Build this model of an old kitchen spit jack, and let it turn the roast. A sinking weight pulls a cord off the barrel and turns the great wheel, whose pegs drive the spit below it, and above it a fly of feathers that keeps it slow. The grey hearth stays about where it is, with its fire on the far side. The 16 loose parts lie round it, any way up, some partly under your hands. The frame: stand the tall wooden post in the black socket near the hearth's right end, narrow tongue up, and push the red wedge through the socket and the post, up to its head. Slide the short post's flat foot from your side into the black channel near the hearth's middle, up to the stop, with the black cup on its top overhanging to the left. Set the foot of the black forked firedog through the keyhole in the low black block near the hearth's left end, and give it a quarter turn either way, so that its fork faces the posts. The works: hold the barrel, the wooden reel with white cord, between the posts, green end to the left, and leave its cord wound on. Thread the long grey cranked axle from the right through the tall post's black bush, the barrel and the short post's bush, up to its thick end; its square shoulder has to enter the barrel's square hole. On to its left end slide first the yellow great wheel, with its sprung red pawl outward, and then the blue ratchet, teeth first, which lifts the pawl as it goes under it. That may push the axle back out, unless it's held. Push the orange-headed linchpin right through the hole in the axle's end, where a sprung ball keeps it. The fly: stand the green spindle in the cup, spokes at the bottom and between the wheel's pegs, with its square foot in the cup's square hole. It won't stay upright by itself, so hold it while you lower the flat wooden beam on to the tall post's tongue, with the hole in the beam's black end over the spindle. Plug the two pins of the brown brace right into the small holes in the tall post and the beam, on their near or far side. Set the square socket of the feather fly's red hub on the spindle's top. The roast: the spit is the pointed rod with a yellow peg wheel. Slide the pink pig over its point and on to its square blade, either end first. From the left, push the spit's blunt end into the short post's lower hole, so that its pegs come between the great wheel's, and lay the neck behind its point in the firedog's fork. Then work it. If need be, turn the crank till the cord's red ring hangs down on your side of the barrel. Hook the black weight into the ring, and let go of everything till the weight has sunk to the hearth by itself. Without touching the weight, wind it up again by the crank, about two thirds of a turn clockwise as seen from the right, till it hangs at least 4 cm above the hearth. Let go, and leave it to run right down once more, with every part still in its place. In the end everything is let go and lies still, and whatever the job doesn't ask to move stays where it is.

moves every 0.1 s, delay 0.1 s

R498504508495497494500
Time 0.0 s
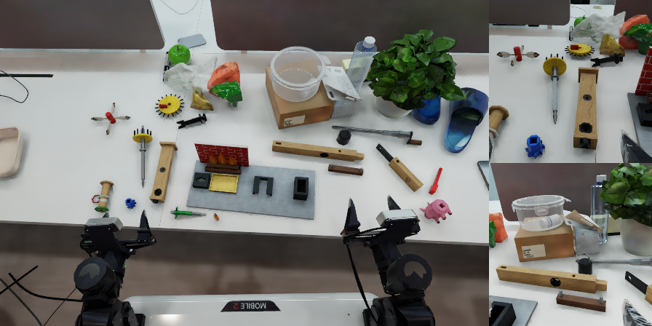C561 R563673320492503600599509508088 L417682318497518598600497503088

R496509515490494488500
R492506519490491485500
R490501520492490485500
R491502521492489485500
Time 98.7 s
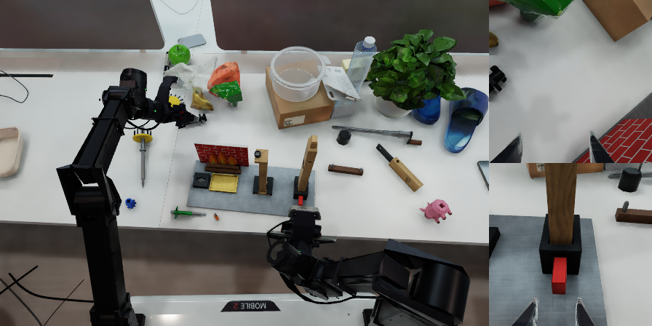C561 R528705324512537592599499488025 L452687392568567530570453446045

L486517518519513508500
L485518518520513508500
L485518518520513508500
L486518517518511508500
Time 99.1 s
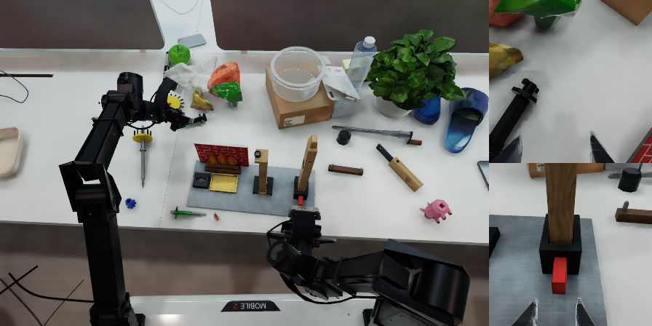C561 R528705324512537592599499488025 L447694397567566534563473428045

L490514513514508506500
L493511511511506505500
L494512509508506504500
L494513507507505503500
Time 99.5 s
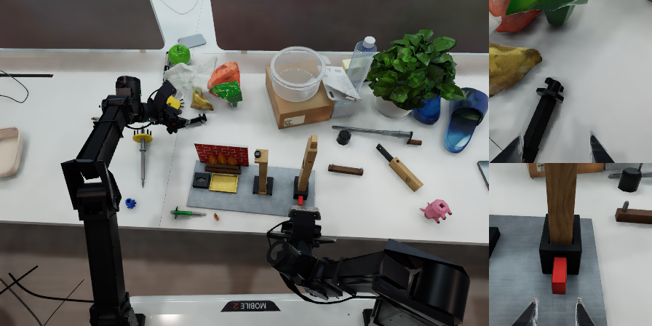C561 R528705324512537592599499488025 L443698401566566538558488420045

L494511506506504502500
L495507506506503502500
L496508505505503502500
L497508505505503502500
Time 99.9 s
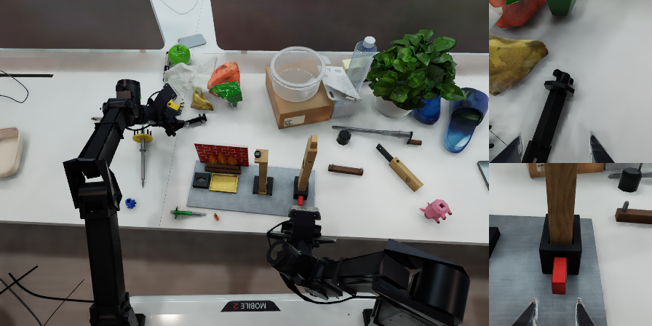C561 R528705324512537592599499488025 L441702403565565539554495416045

L496509505504503502500
L496508504503502501500
L497504503
L498500503
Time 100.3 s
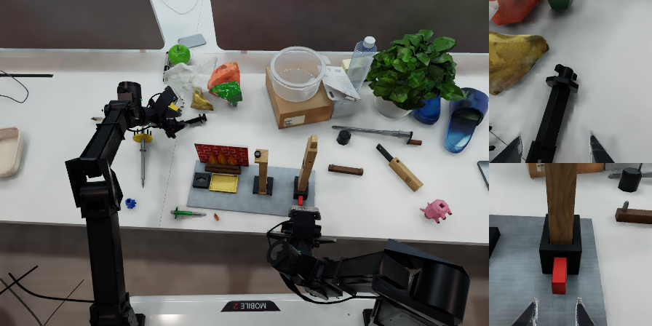C561 R528705324512537592599499488025 L441705404565566539552499415045

L498501502
L499501502
L499500502
hold
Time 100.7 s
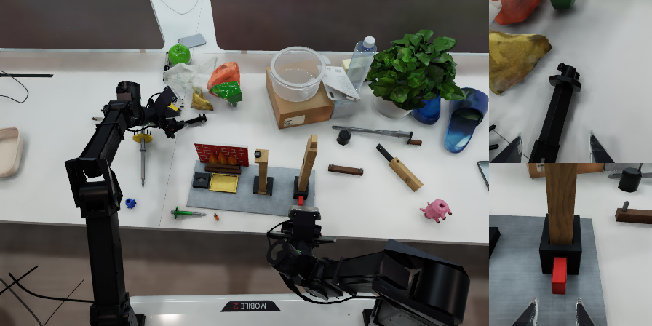C561 R528705324512537592599499488025 L440705404565565539552500415045

hold
hold
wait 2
L507507503499500505500
L511512506498500510500
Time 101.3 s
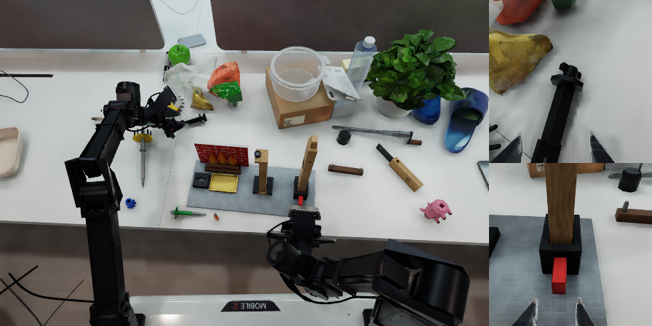C561 R528705324512537592599499488025 L440705405565565540552501415045

L511514504497500510500
L509513501497500507500
L504512502498499505500
L502511503498498505500
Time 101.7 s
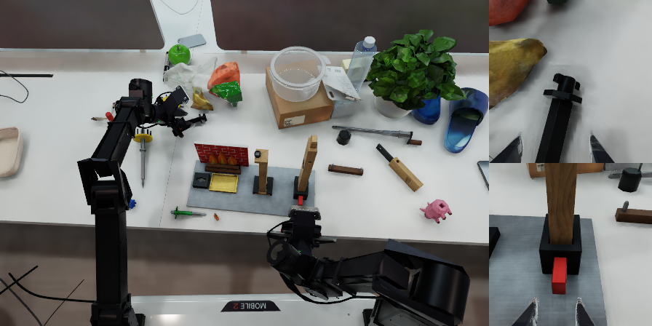C561 R528705324512537592599499488025 L445709407559571538550504414045

L502508502498498504500
L504507501498499503500
L504507501
L503508501
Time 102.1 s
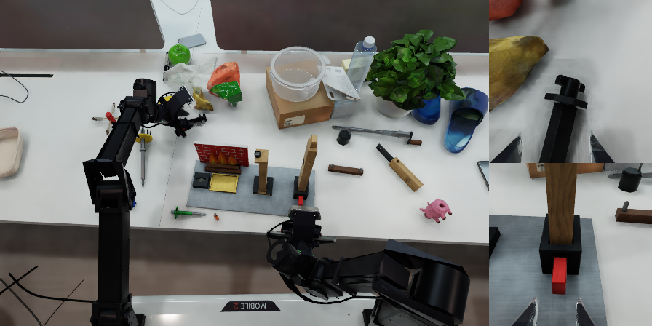C561 R528705324512537592599499488025 L446711408557573538550505414045

L503508502
L502506502
L501504500499499501460
L500502499499499501460
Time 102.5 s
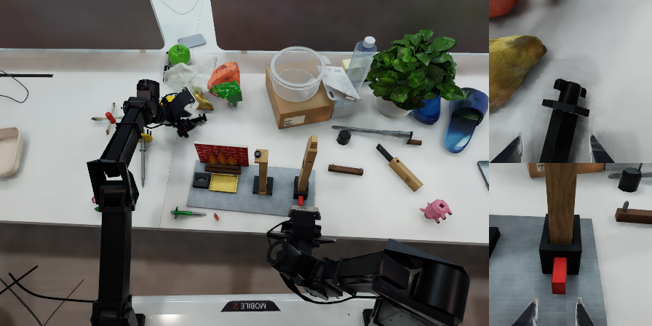C561 R528705324512537592599499488025 L447713409557573537550505414039

L499501499499499501468
L499502499499499501483
L499502499499499501483
L499501499499499501483
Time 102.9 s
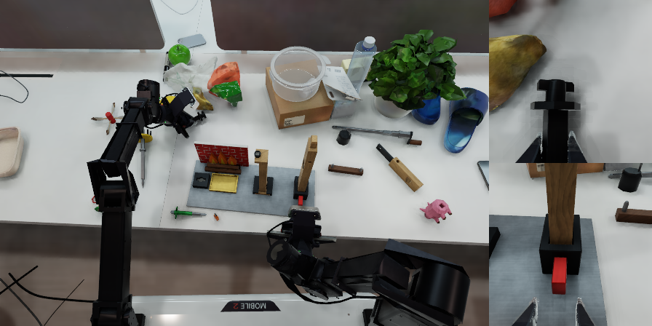C561 R528705324512537592599499488025 L447713409557573537550505414017

hold
hold
hold
hold
hold
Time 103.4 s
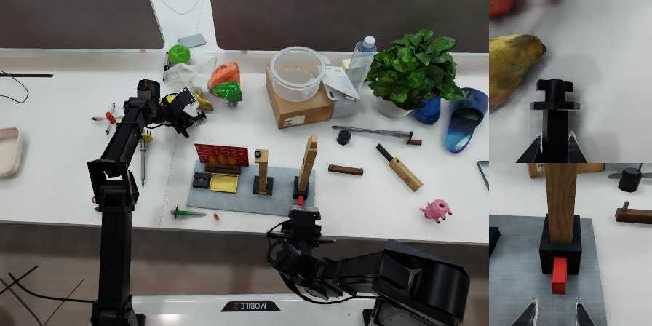C561 R528705324512537592599499488025 L447714409556574537551505414017

L498490494
L497479488
L497470486
L498462488503501498490
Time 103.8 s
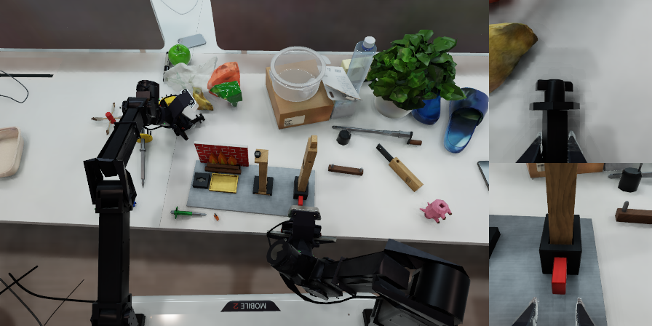C561 R528705324512537592599499488025 L446712405554576535552503415017

L499471495503501497490
L501485500502501497490
L502494501502501497490
L503494501502501498490
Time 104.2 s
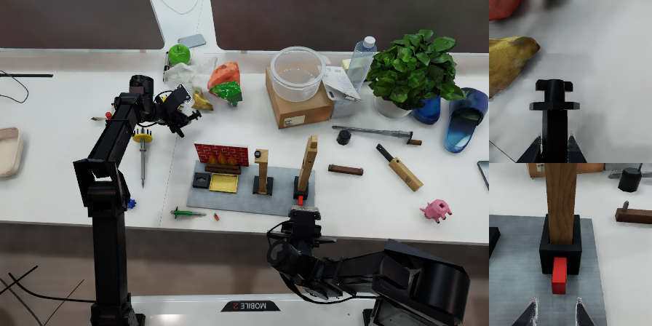C561 R528705324512537592599499488025 L445704402554576537552504415017

L503492502502501498490
L503489504503502497490
L503492502502502497490
L502497500
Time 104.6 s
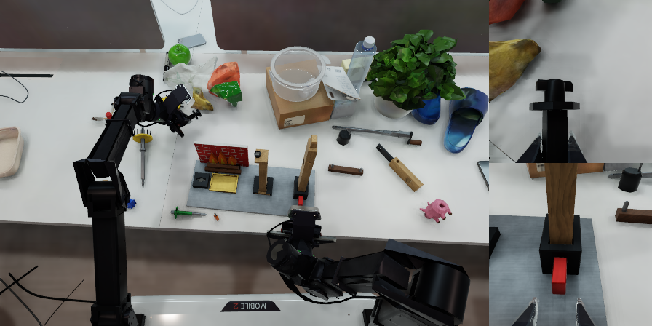C561 R528705324512537592599499488025 L445703403554575537552504415017

hold
hold
hold
R496492492495496498500 L505491492507504501490
